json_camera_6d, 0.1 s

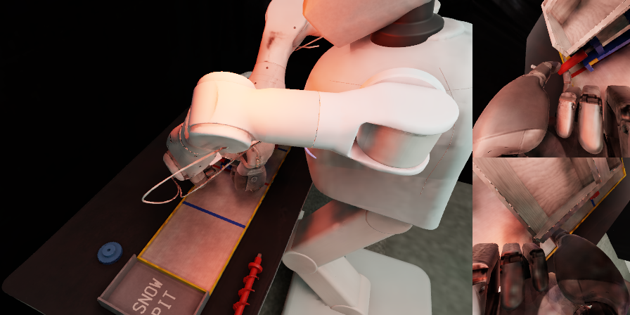R 44 60 1012, -15 2 99, 25 -97 6, 0, tips -43 -90 189, -43 -94 189, -28 -77 96, -8 -81 90, 9 -89 81. L -78 -4 1042, 56 -35 75, -11 87 48, 11, tips -48 83 191, -48 103 192, -29 79 95, -10 81 92, 9 87 82. Camera 765, 0 -73 -68
{"right": {"position": [0.044, 0.060, 1.012], "rotation": [-0.956, -0.257, -0.141, 0.251, -0.966, 0.058], "gripper": 0.000, "thumb": [-0.043, -0.090, 0.189], "index": [-0.043, -0.094, 0.189], "middle": [-0.028, -0.077, 0.096], "ring": [-0.008, -0.081, 0.090], "little": [0.009, -0.089, 0.081]}, "left": {"position": [-0.078, -0.004, 1.042], "rotation": [0.818, 0.353, -0.454, -0.107, 0.869, 0.483], "gripper": 0.011, "thumb": [-0.048, 0.083, 0.191], "index": [-0.048, 0.103, 0.192], "middle": [-0.029, 0.079, 0.095], "ring": [-0.010, 0.081, 0.092], "little": [0.009, 0.087, 0.082]}}

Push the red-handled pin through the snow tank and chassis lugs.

{"right": {"position": [0.044, 0.060, 1.012], "rotation": [-0.956, -0.258, -0.141, 0.252, -0.966, 0.059], "gripper": 0.000, "thumb": [-0.043, -0.090, 0.189], "index": [-0.043, -0.094, 0.189], "middle": [-0.028, -0.077, 0.096], "ring": [-0.008, -0.081, 0.090], "little": [0.009, -0.089, 0.081]}, "left": {"position": [-0.075, -0.002, 1.041], "rotation": [0.817, 0.355, -0.455, -0.109, 0.869, 0.482], "gripper": 0.000, "thumb": [-0.048, 0.083, 0.191], "index": [-0.048, 0.103, 0.192], "middle": [-0.029, 0.079, 0.095], "ring": [-0.010, 0.081, 0.092], "little": [0.009, 0.088, 0.082]}}
